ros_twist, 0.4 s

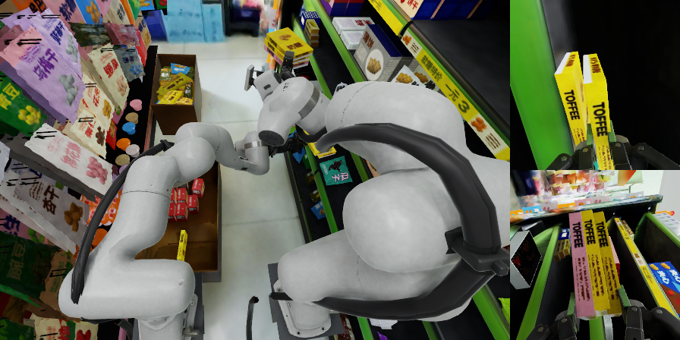R 611 -230 908, 94 -34 0, 0 0 100, 49. L 584 -396 507, 4 -100 -1, 0 -1 100, 17. Camera -103 11 1383, 53 -13 -84, -14 -99 6

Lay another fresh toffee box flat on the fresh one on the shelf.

right_twist: {linear: {x: 0.000, y: 0.000, z: 0.000}, angular: {x: 0.00, y: 0.00, z: 0.00}}
right_gripper: {position: 0.010}
left_twist: {linear: {x: -0.001, y: -0.006, z: -0.016}, angular: {x: -0.02, y: 0.01, z: 0.01}}
left_gripper: {position: 0.036}
